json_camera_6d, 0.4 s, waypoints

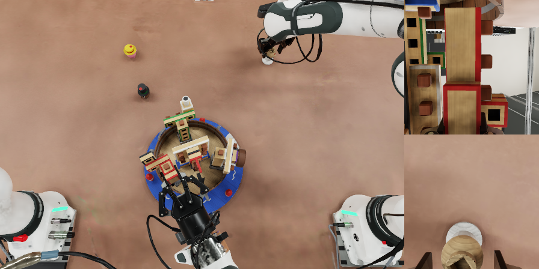R 280 -328 953, 1 32 95, 95 -29 8, 66. L -81 100 604, -48 -83 30, -88 45 -16, 32. Camera 849, 0 -32 -95
{"right": {"position": [0.280, -0.328, 0.953], "rotation": [-0.298, -0.903, 0.311, 0.954, -0.286, 0.084], "gripper": 0.066}, "left": {"position": [-0.081, 0.100, 0.604], "rotation": [0.002, 0.339, 0.941, -0.880, 0.448, -0.159], "gripper": 0.032}}

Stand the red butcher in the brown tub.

{"right": {"position": [0.279, -0.331, 0.960], "rotation": [-0.295, -0.904, 0.311, 0.955, -0.280, 0.092], "gripper": 0.066}, "left": {"position": [-0.076, 0.108, 0.621], "rotation": [0.004, 0.331, 0.944, -0.790, 0.579, -0.200], "gripper": 0.000}}
